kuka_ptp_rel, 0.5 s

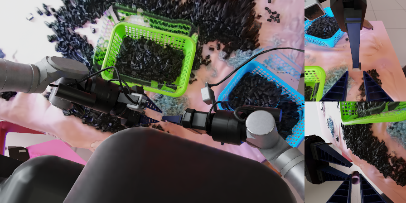R joints -28 -44 59 -83 -121 41 -102, 235 -6 163, 0 86 -51, 1 -51 -86, 16. L joints -45 53 -93 -87 2 -26 57, 233 20 167, 0 -89 -45, -100 0 1, 29. Camera 139 9 1035, 15 5 -99, 29 -96 0

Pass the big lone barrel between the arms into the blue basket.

R: PTP_REL {A1 -5.65, A2 -15.21, A3 3.35, A4 -6.89, A5 11.78, A6 1.36, A7 0.32}
R: GRIP(0.0)
L: PTP_REL {A1 -0.56, A2 13.23, A3 -0.39, A4 -5.45, A5 -1.03, A6 -7.58, A7 -0.66}
L: GRIP(41.8)
